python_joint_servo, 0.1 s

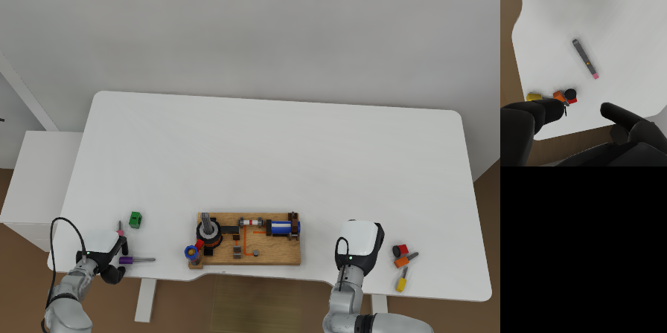R joints -40 -80 89 -51 -26 90 1, 311 -292 171, 31 -40 -87, 95 8 30, 37, tips -10 85 193, -12 139 196, -17 98 120, -37 101 116, -58 103 121. L joints -60 76 -128 41 -21 -29 16, 312 314 16, 4 -16 -99, 99 -10 6, 32, tips -6 81 199, -5 127 203, 5 92 124, 26 97 121, 46 101 126. Camera -3 -30 1193, 45 0 -89, 0 -100 0
right.servo_j([-0.705, -1.397, 1.558, -0.887, -0.447, 1.574, 0.021])
right.gripper.move(0.037)
right.move_thumb(-0.010, 0.085, 0.193)
right.move_index(-0.012, 0.139, 0.196)
right.move_middle(-0.017, 0.098, 0.120)
right.move_ring(-0.037, 0.101, 0.116)
right.move_little(-0.058, 0.103, 0.121)
left.servo_j([-1.050, 1.325, -2.232, 0.707, -0.372, -0.506, 0.286])
left.gripper.move(0.032)
left.move_thumb(-0.006, 0.081, 0.199)
left.move_index(-0.005, 0.127, 0.203)
left.move_middle(0.005, 0.092, 0.124)
left.move_ring(0.026, 0.097, 0.121)
left.move_little(0.046, 0.101, 0.126)

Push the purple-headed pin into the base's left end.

right.gripper.move(0.040)
left.servo_j([-1.038, 1.312, -2.231, 0.724, -0.372, -0.502, 0.303])
left.gripper.move(0.025)
left.move_thumb(-0.006, 0.081, 0.198)
left.move_index(-0.005, 0.125, 0.202)
